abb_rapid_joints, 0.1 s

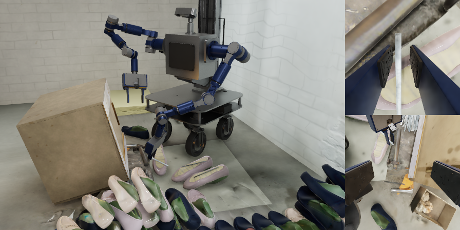R joints 14 69 -28 -108 75 45 30, 361 -149 383, 30 33 -90, 89 -44 14, 86. L joints -117 -104 136 -42 -37 60 44, 420 46 83, -9 -42 -90, -96 -20 19, 25. Camera 1574 1257 960, -70 -63 -34, -67 74 0
T_ROB_R: MoveAbsJ [14.4,69.4,-28.0,-108.1,75.5,44.7,29.6], vmax, fine, tool0;
T_ROB_R: g_MoveTo 85.7;
T_ROB_L: MoveAbsJ [-117.4,-103.7,135.6,-42.2,-36.6,60.2,44.0], vmax, fine, tool0;
T_ROB_L: g_MoveTo 24.5;

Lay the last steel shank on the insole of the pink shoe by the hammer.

T_ROB_R: g_MoveTo 86.0;
T_ROB_L: g_MoveTo 23.4;
